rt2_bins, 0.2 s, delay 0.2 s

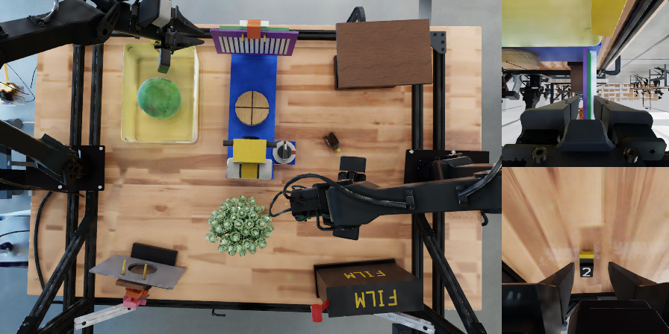R -62 -241 65, -5 -36 -93, 99 -10 -1, 38. L 300 129 127, -2 -90 -45, 100 -2 0, 14. Camera -14 -5 737, 3 2 -100, 2 -100 -2

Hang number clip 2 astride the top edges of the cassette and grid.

0 126 126 127 126 128 127 133 128 128 128 128 128 128 209
